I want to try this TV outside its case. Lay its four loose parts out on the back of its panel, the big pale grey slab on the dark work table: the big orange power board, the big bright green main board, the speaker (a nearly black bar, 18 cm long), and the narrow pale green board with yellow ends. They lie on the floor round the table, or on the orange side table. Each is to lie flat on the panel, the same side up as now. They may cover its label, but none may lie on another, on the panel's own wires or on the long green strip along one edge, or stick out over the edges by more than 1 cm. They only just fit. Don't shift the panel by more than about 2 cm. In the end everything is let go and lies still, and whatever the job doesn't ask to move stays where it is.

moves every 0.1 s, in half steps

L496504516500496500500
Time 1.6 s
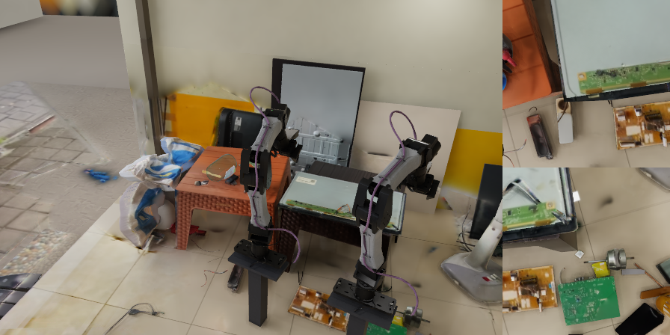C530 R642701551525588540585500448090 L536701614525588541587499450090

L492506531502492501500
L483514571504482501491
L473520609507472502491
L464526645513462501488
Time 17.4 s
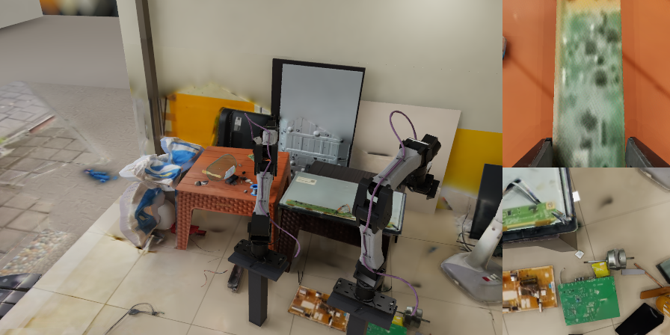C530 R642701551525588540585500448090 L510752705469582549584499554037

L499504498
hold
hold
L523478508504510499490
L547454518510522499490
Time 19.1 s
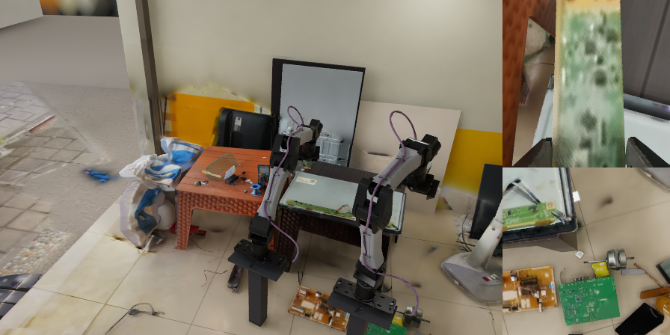C530 R642701551525588540585500448090 L569740678505584554599503486038

L613470393508516492490
L610474390508516492490
L604482390508516492490
L600488389506516492490
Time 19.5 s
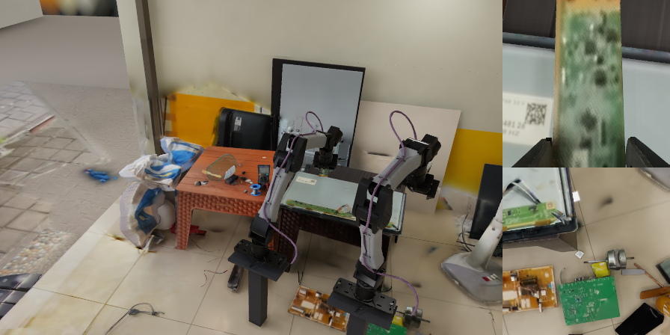C530 R642701551525588540585500448090 L587739658513584553596503473038

L586502401506514490490
L577514410506512490490
L556560432501508496490
L543596453496504501490
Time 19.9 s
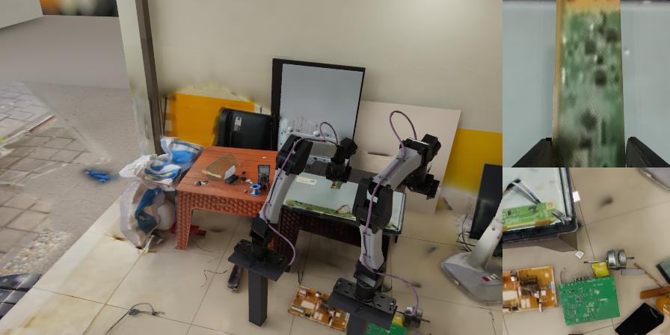C530 R642701551525588540585500448090 L598746642518584551593503463038

L527590478499500498490
L521580492
L511566503
L512548507503496495490
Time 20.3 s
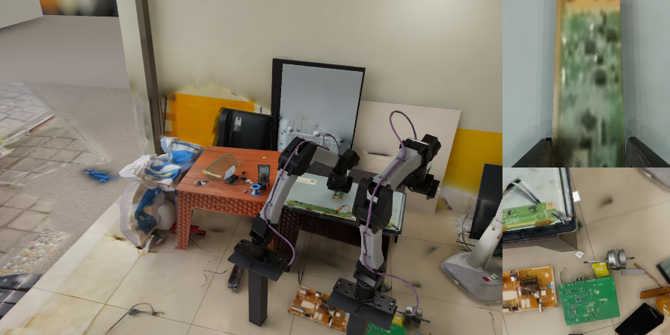C530 R642701551525588540585500448090 L600756639519584551592503462038

L512538507504498493490
L509536504
L507520504503498495490
L510504506503498495490
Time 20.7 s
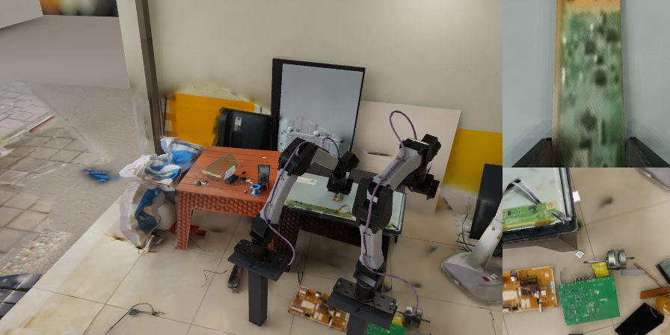C530 R642701551525588540585500448090 L601757640521582553593501462038

L509504502
L504506501
L504508501
L504508501
L504508501
L504508501
L502508501
L502508499
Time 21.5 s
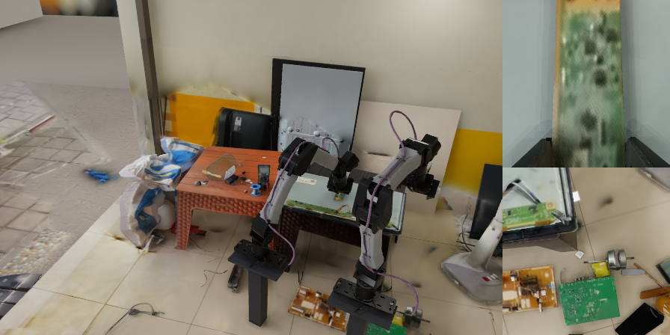C530 R642701551525588540585500448090 L602757640522581554593500463038

L502508499
L500508500
L500508500
L500506500
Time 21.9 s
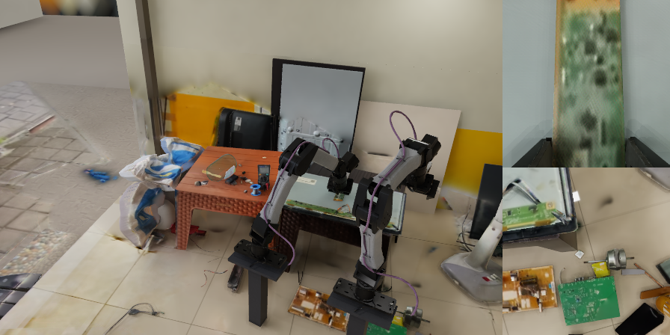C530 R642701551525588540585500448090 L602758640521582554593500463038

hold
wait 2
R485514504498492501500 L500500500500500500524
R471528508497484503500 L500502500500500500524
R448562515493472504492 L505480503503500497522
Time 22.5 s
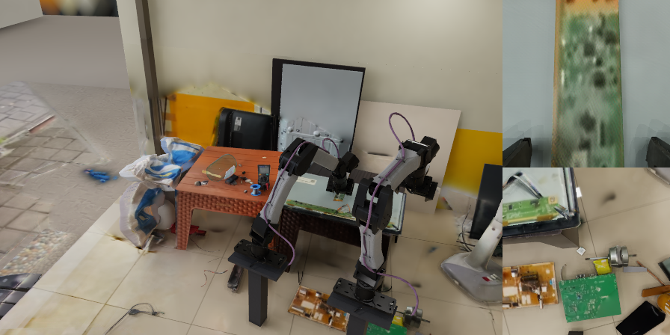C530 R640704551522590539587500450088 L602758641521581554593500463060

R431584521490462507492 L508460506505500495500
R414608526488452508489 L505452505505500495500
R411618529488448508493 L503444503
R407628530490444507489 L492424500499502498500
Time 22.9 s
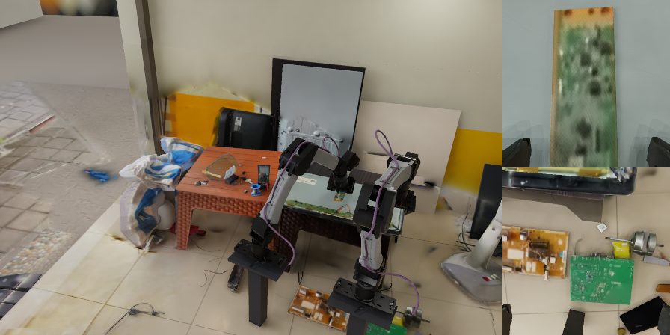C530 R625724553507595532596502472074 L603756641522581554593499463060

R407632532490444509493 L482402501498506499500
R408624534498444507489 L471370492498514499506
R408614536502446506492 L457354481496522499506
R406618535506446507489 L436338470496534499508
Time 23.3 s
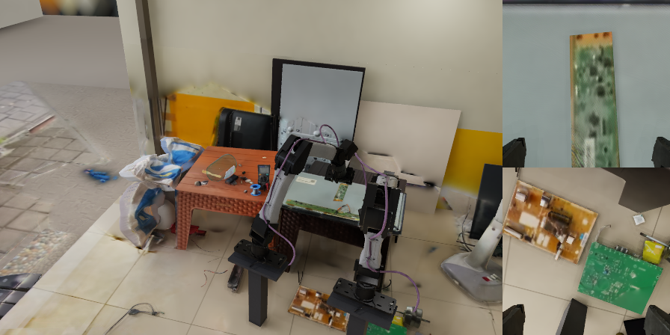C530 R609746556494597525600506501061 L599742641525581553591499459067

R402622536506444507493 L425332463494544500505
R399628533507444509489 L414332453496552499508
R399628533509444510493 L412336446499558496506
R399628533513446511489 L411344434500562494508
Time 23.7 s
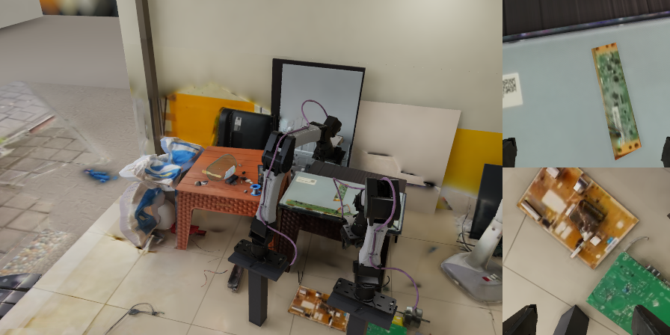C530 R593768557483597518595511530047 L586717640535580548582498443077

R397628533518446512493 L411350427504564493506
R395626532522446512490 L413352420509566489508
R392624530527448513494 L414354416513566486506
R396618529531450514500 L421364412516564483506
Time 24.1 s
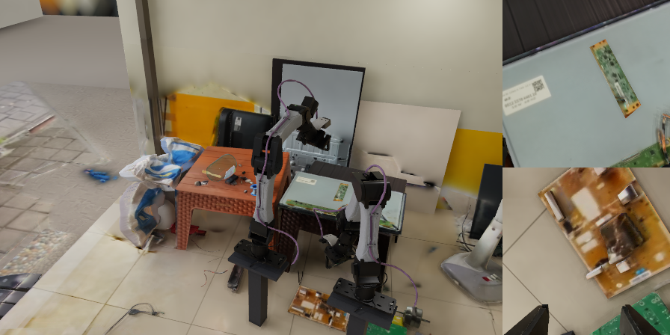C530 R577792556474596513582515555037 L570694635550575543567498425086

R396614529533452516500 L429372410520560482500
R402608528536454517500 L453404415516552483500
R405604525538456516500 L472426423513542486500
R413598522540462518500 L493454438507532490500
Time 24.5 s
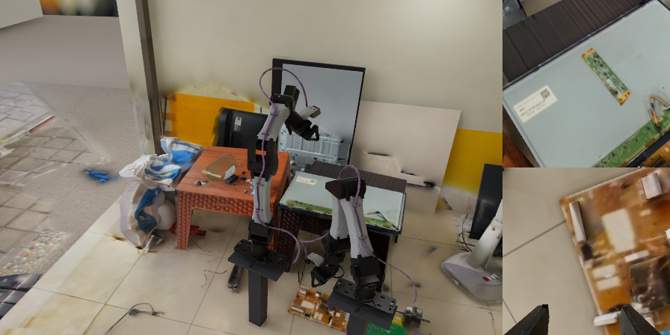C530 R564813553467593513566513574037 L561681629561569539552502415088

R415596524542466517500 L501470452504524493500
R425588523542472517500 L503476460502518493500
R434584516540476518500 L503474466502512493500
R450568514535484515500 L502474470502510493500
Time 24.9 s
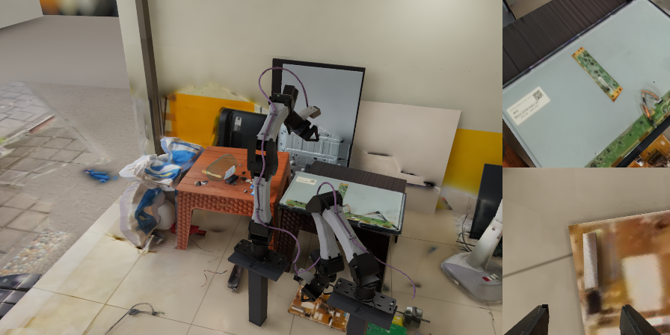C530 R554831553459589522554504584037 L562681626563569535548501412088

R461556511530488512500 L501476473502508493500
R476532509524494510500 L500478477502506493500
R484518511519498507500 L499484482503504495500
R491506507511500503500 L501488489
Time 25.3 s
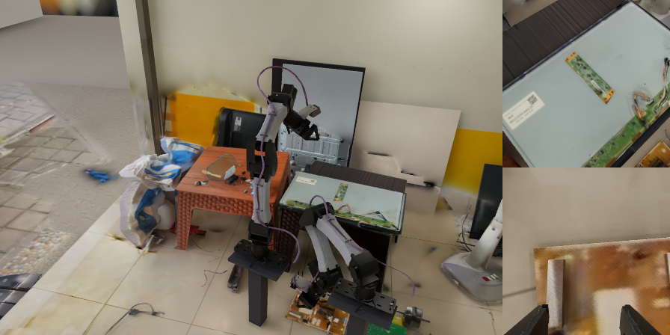C530 R550837554454584529551497586037 L562678623566566534545501411088

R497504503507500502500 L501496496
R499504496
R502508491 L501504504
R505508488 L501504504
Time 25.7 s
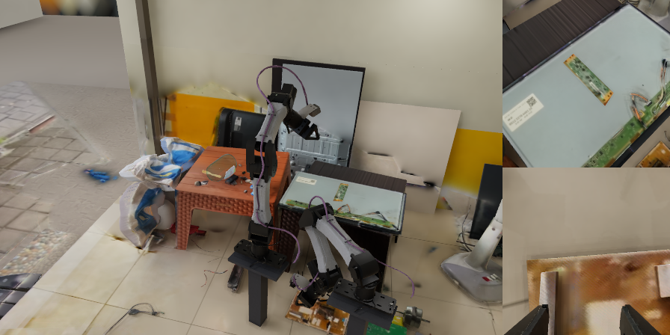C530 R549836555453582532550495586037 L562677623567566534545501410088

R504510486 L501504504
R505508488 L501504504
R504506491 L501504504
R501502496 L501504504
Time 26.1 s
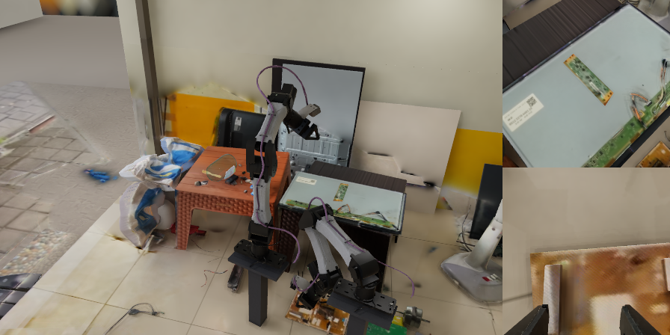C530 R550837554454583531550496586037 L562677623567566534545501410088

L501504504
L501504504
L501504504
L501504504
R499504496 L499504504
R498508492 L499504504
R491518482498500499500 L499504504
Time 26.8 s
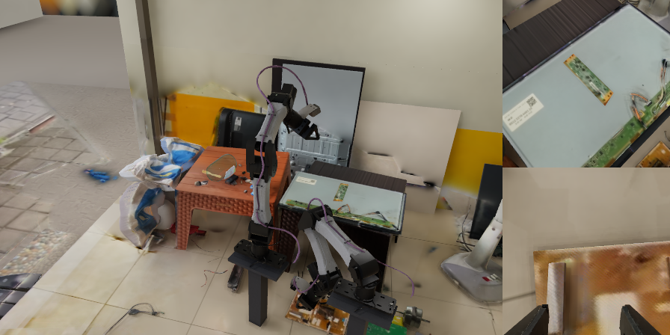C530 R550838553454583531550496586037 L562677623567566534545501410088

R485524477 L501504502
R482532480499500498500 L501504502
R485538483 L501504502
R490540494 L499504502
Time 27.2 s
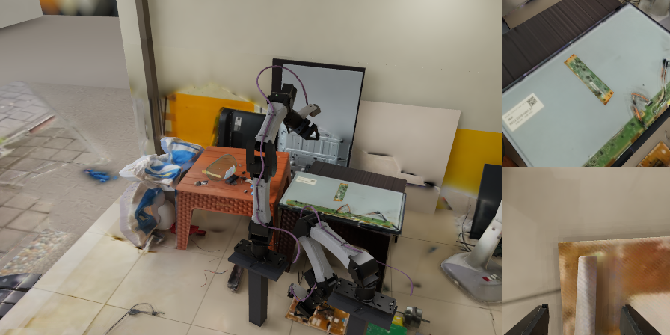C530 R547844548454584528549497587037 L562677623567566534545501411088

R494540502 L501502502
R496536507
R497530511
R496522509
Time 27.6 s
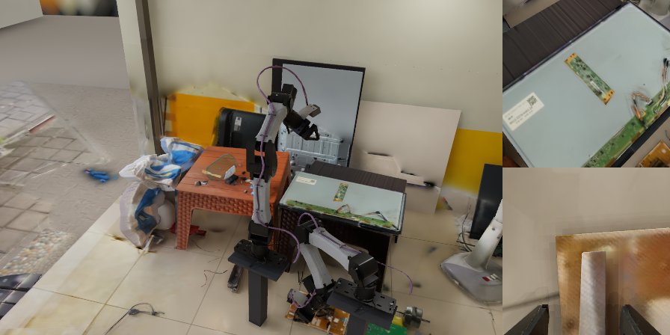C530 R547851547455584529550497587037 L562678623567566534545501411088

R496514507
R498506507
R498504507
R499504504
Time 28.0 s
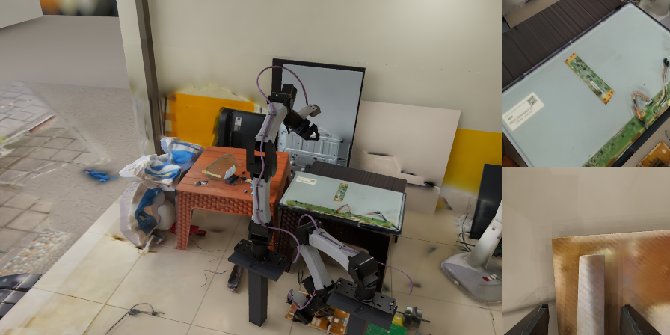C530 R547851548454584530550496587037 L562678623567566534545501411088

R499504502
R501504502
R501504502
R501504502
hold
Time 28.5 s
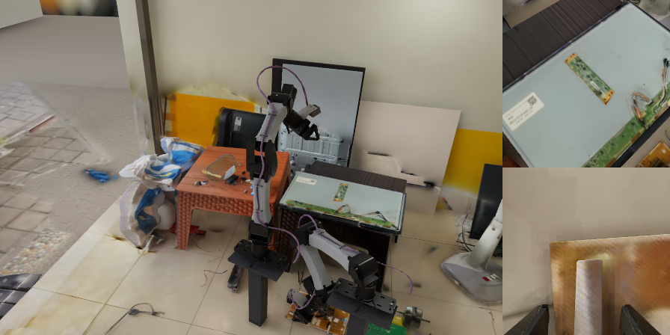C530 R546851548454583531550496587037 L562678623566566534545501411088

R502504499
R503504497
R503504497
R503504497
R503504497
R503504497497500497463
R503502497498500499463
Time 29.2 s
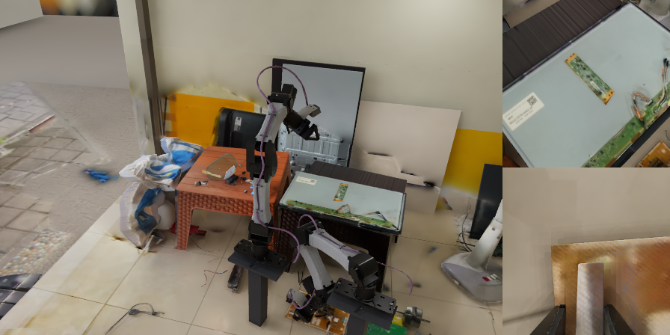C530 R546851549453583531551496586016 L562678623566566534545501411088

R505502496499500496482
R505504495497500497488
R505504495497500497488
R505504495497498497488
R505504495
R505504495
R505504495
R505504495
R501490496
R496474499
R492454500
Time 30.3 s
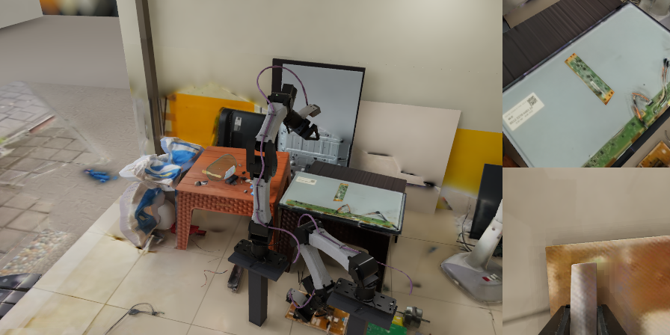C530 R547851548455584529551497586013 L562678623567566534545501411088

R488432501
R480430512507498502490
R473434528512498507490
R472450535515500508490
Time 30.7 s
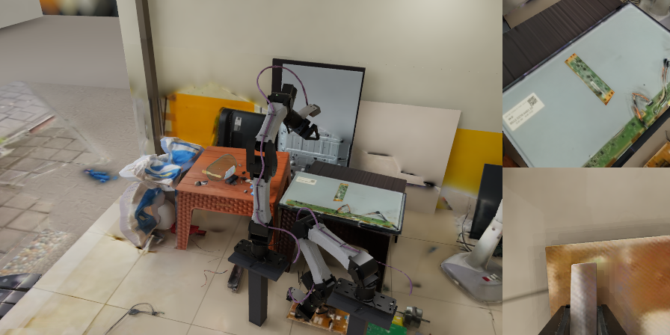C530 R547846545457587525550500586013 L562678623567566534545501411088

R478460531515500508490
R479466529512500507490
R480466526512498507490
R478466527514498506490
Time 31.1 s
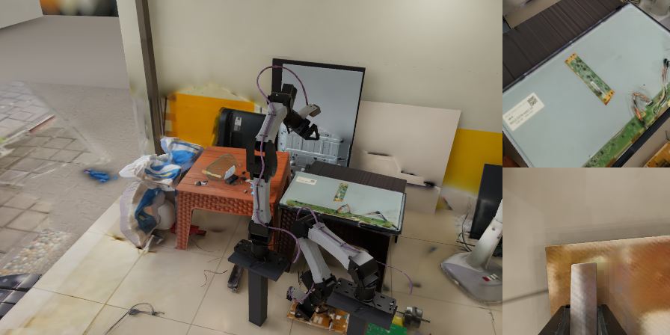C530 R547845545458587525551500586013 L562678623567566534545501411088

R479466529515498508490
R477468529515498508490
R480476526512498507490
R488486516507498504490
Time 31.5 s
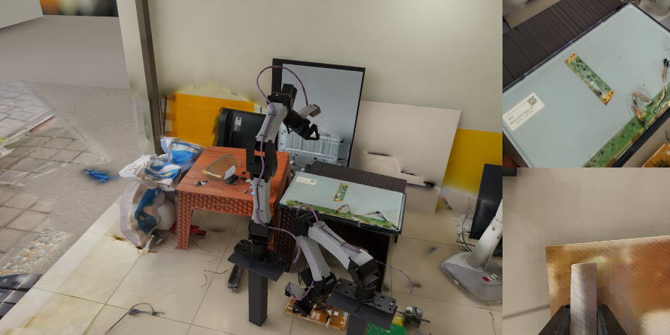C530 R545841548455585529551497586013 L562678623567566534545501411088

R495494505
hold
R503502495
hold
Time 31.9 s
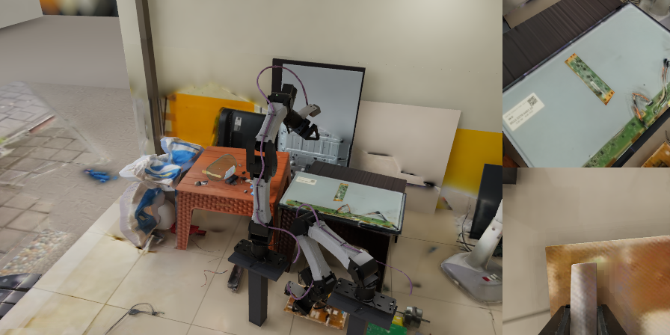C530 R544841549455584530550497586013 L562678623567566534545501411088

hold
hold
R500488508
R499472519
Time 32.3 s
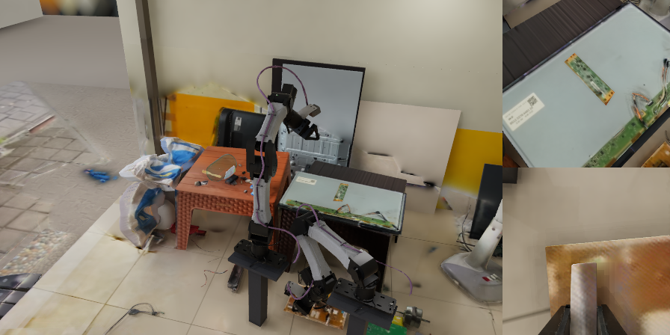C530 R544840549455584529550496587013 L562678623567566534545501411088

R499442534496504499490
R498420544493506498490
R508398543491508498490
R517390531489510497490
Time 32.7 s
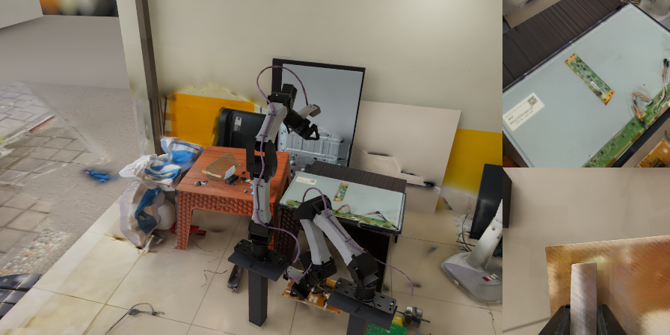C530 R543824558455583533552495585013 L562678623567566534545501411088

R529388508485512498490
R535392492481514499490
R536398481481512499490
R533402476481510499490
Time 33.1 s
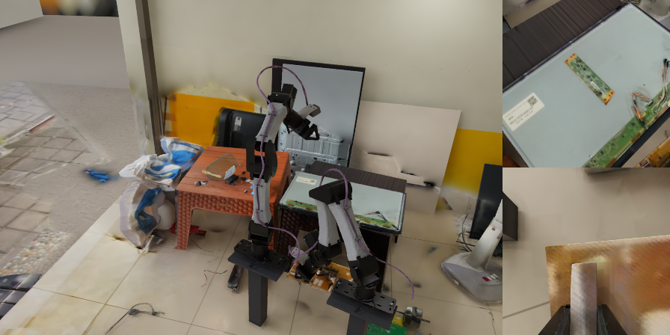C530 R547803560456583534557496582013 L562678623567566534545501411088

R526406476485506500490
R522406473487502499490
R509398481491498496490
R499386488495496495490
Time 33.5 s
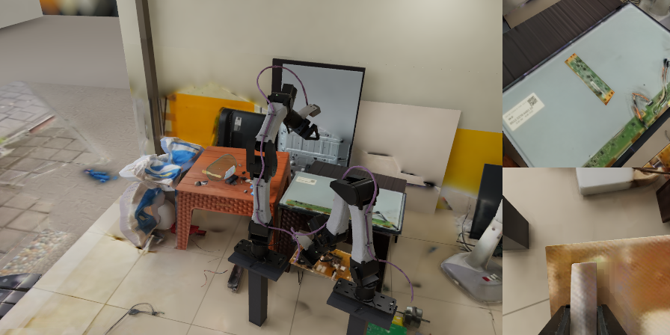C530 R548783559455582537558496581013 L562678623567566534545501411088

R500380485494496493490
R507376479492494492490
R524374481489492491490
R539372485485492492490
